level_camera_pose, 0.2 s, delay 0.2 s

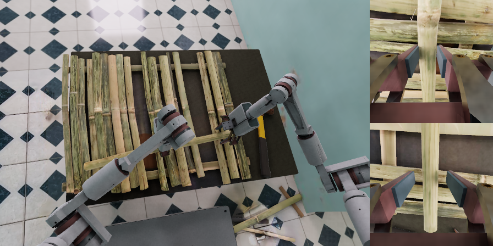R 281 798 277, -18 98 -5, -26 0 97, 52. L 54 803 220, 4 100 1, 29 0 -96, 28. Camera 873, 16 92 36, 98 -17 0
R570699319482598495474500597052 L513701305504600501529500404028

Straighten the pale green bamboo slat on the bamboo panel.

R570700319482598495474500597011 L514701305504600501528500404000
